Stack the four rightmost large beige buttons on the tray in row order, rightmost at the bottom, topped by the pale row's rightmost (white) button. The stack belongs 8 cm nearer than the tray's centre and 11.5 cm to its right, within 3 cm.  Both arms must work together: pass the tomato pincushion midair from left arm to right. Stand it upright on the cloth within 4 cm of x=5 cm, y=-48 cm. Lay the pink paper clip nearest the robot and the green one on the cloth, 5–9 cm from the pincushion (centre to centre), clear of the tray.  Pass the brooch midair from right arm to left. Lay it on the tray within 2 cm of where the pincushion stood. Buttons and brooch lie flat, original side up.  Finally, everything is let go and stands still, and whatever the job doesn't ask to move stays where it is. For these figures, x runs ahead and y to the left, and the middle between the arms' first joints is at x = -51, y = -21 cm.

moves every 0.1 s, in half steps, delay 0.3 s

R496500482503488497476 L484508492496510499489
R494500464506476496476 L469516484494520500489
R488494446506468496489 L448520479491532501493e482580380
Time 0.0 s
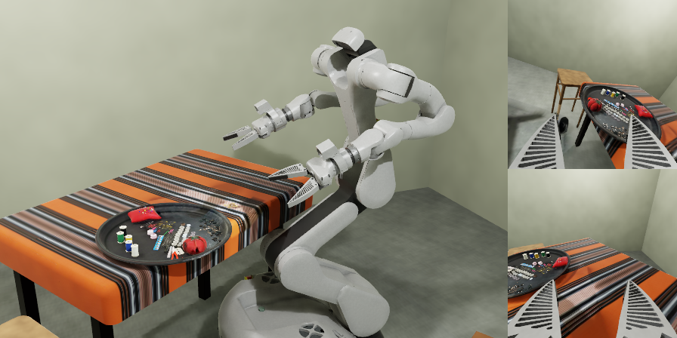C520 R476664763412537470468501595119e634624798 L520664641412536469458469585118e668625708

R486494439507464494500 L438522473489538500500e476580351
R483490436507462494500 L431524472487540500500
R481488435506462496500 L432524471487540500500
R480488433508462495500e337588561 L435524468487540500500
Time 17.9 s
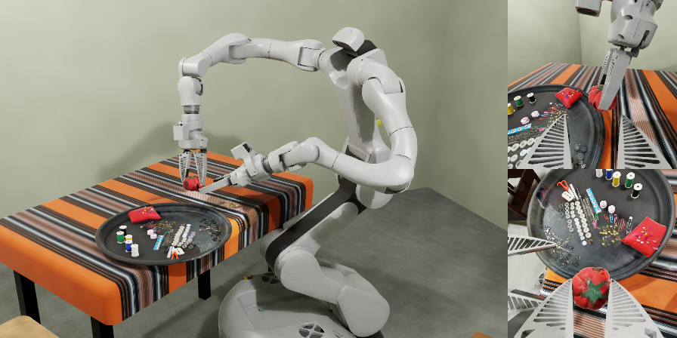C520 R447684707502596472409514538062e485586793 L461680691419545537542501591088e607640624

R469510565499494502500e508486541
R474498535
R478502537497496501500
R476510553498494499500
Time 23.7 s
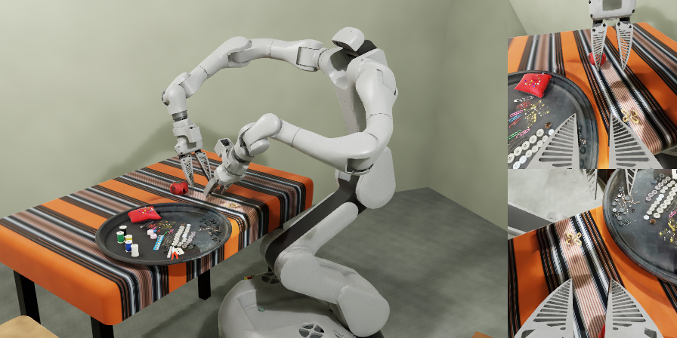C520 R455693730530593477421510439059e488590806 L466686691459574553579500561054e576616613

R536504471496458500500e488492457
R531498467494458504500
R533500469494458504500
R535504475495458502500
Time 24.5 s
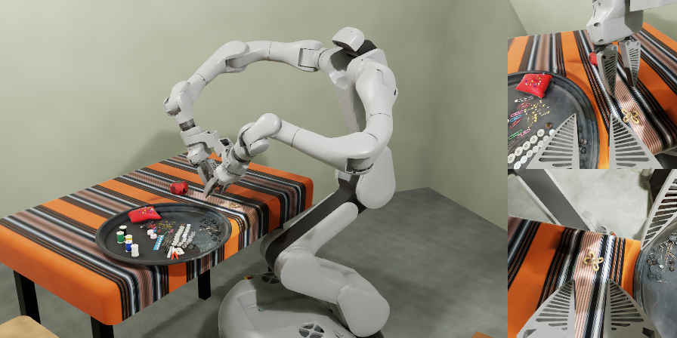C520 R470695719539591489466503406055e485592792 L466686691459574553579500561054e576615613

R512506479495478502500
R516512485497478501500
R513510488497482501500e500496470
R505512493499490502500e498488476
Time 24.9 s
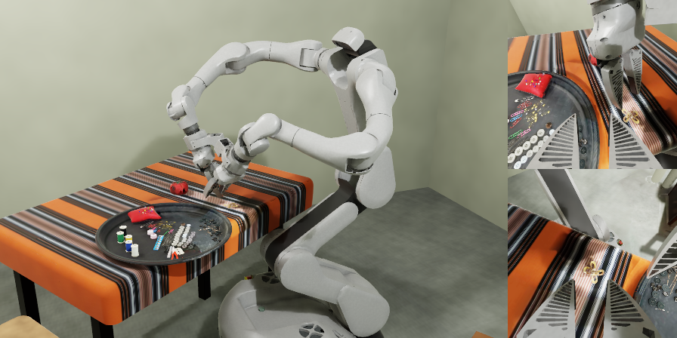C520 R474697716540591494483501402055e484592785 L466686691459574553579500561054e576615613

R497506490499494502500
R496506492
R501508496
R501510498e500492489
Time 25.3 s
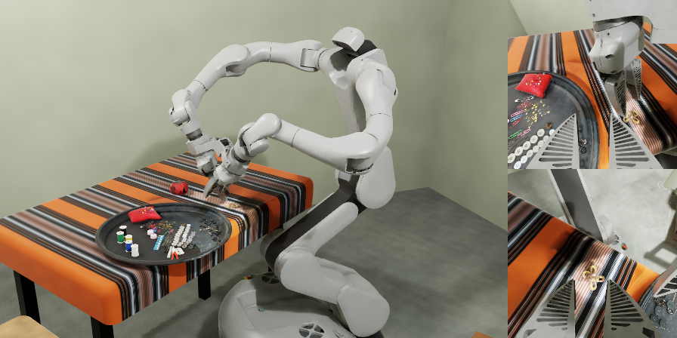C520 R476700715540591496490500400055e484593781 L466686691459574553579500561054e576615613

R498512499499496502500e499490487
R496502492
R496498492
R494498498
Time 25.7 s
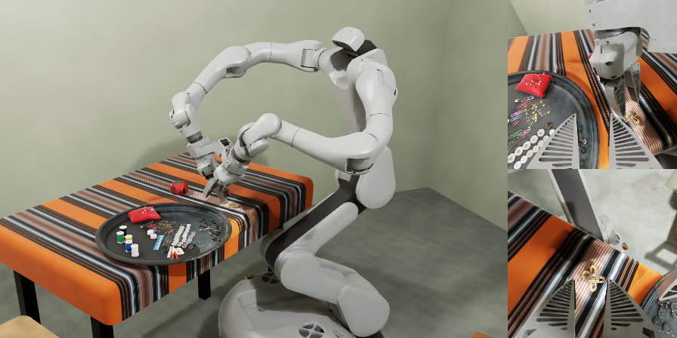C520 R477703715541591497491500400055e485593779 L466686691459574553579500561054e576615613

R496498500
hold
hold
R496498500
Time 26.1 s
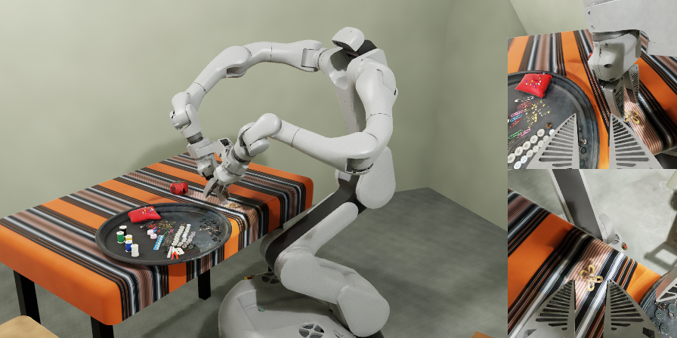C520 R477703714540591496492500400055e485593778 L466686691459574553579500561054e576615613

R496498500
R496504499
R497512497
R498510499
R500510500
R498510499
R498508499e500496487
